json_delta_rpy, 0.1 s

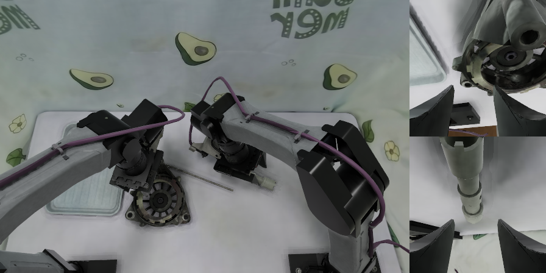R 231 -146 44, -16 -31 -94, 89 -46 0, 48. L 193 152 76, -1 0 -100, -27 -96 0, 44. Camera 52 -5 728, 38 -1 -92, -3 -100 0

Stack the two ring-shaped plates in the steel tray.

{"right": {"grip": 0.55}, "left": {"position": {"x": -0.4, "y": -0.1, "z": -4.7}, "grip": 0.49}}
